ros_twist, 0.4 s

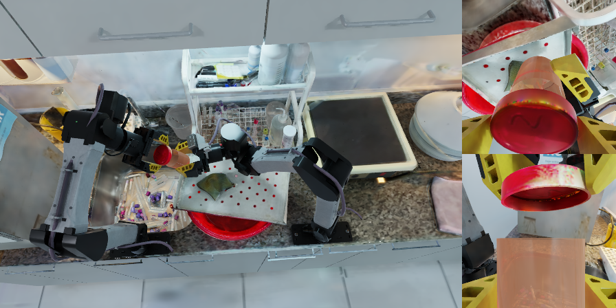R 195 145 233, -17 99 -1, 98 17 9, 50. L 187 184 294, 12 -54 -83, 86 -36 36, 58. Camera -197 -5 967, 48 -1 -88, -6 -100 -2

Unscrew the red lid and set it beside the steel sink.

right_twist: {linear: {x: 0.000, y: 0.000, z: 0.000}, angular: {x: 0.00, y: 0.00, z: 0.00}}
right_gripper: {position: 0.030}
left_twist: {linear: {x: 0.068, y: 0.212, z: -0.063}, angular: {x: 0.49, y: -0.64, z: -0.34}}
left_gripper: {position: 0.040}
